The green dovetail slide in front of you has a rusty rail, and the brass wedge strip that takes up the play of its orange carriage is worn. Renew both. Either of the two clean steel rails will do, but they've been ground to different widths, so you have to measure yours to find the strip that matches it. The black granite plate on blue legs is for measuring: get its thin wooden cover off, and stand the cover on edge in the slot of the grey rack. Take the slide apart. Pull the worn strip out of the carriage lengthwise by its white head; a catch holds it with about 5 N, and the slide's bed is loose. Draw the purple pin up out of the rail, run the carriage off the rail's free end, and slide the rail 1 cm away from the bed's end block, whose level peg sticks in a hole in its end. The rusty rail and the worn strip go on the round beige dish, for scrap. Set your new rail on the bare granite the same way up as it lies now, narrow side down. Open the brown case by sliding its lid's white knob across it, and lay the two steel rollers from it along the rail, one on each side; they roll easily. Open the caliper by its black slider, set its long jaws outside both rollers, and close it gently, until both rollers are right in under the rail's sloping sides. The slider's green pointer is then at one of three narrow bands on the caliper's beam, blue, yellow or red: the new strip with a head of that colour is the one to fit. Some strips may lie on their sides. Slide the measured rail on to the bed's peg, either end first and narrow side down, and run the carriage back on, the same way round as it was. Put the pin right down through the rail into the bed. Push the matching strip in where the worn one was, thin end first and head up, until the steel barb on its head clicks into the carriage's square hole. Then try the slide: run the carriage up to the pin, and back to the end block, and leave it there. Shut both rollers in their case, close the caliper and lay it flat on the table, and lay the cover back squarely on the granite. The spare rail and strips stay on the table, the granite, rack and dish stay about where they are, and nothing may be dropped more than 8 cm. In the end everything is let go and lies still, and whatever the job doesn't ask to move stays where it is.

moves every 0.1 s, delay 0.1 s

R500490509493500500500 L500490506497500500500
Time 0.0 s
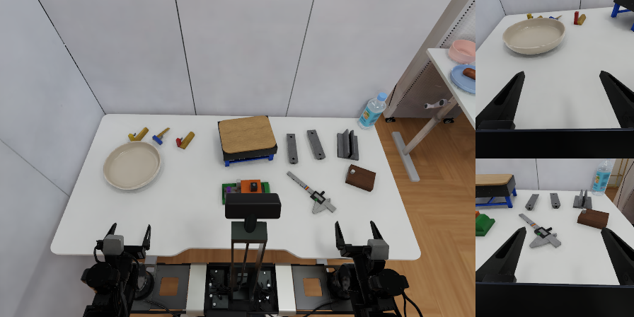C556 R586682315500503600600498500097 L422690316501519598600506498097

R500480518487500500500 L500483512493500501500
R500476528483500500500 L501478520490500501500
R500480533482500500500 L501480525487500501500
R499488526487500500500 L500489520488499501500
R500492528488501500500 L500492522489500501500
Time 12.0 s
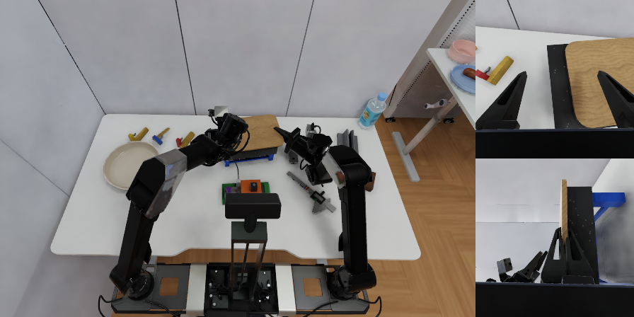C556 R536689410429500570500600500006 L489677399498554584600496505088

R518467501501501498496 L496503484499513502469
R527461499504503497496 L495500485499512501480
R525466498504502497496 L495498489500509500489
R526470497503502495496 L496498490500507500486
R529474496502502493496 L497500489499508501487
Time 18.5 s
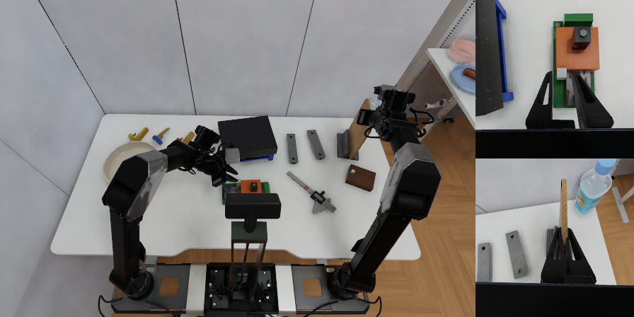C556 R613665405515558580598500481006 L501694359571571504505500400026

R500506499
R500503499500500500531
R500501500500500500531
R500501500499500500522
R500504499
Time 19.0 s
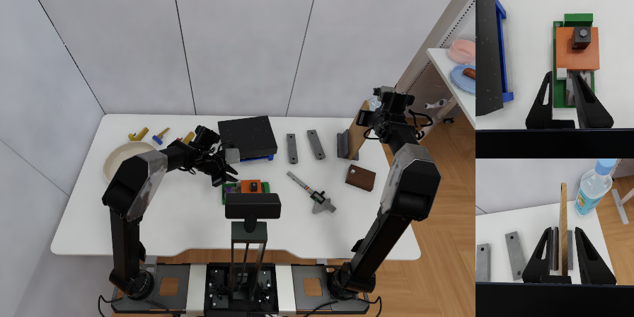C556 R613665406516557581598500481033 L501694359571571504505500400026

R500504499
R500504499
R500503500
R500502500
R500502500
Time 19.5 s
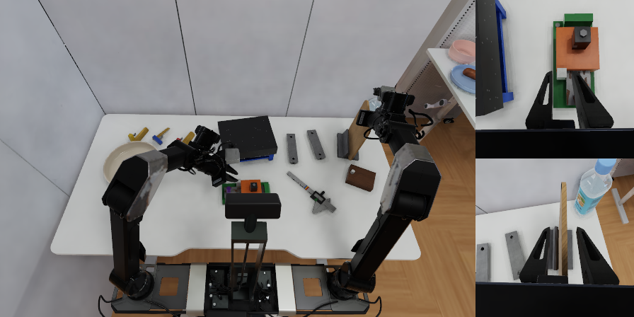C556 R613666405516558580598500481034 L501694359571571504505500400026

hold
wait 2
R500488494
R500476488501500500500
R495464485502497500500
R489458484503494499500
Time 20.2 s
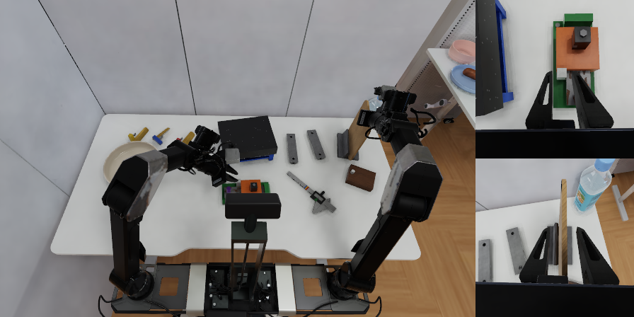C556 R612662403515560579598500482034 L501694359571571504505500400026

R481461485502488499508
R474466486501483500508
R470479485500482500506
R469490483500483500500
R466500482499483500500
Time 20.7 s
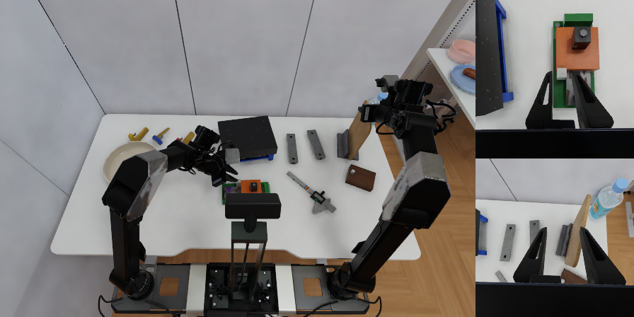C556 R601648396495558581600499507043 L501694359571571504505500400026

R464505482499483499500
R477504488499489500500
R477505488500489500500
R473507486500486500500
R476506487500489500500
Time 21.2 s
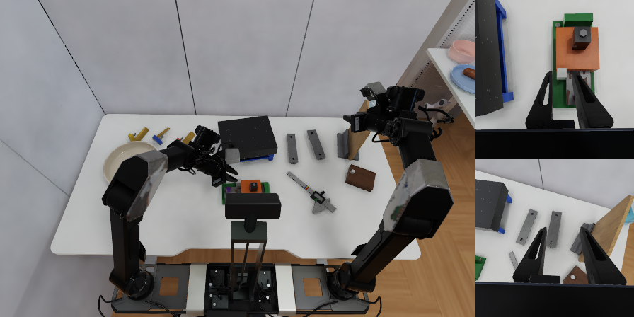C556 R589650390479559578596498528043 L501694359571571504505500400026

R476507487500489500500
R471509485500486500500
R476508487499489500500
R476509488499489500500
R471511486500486500500
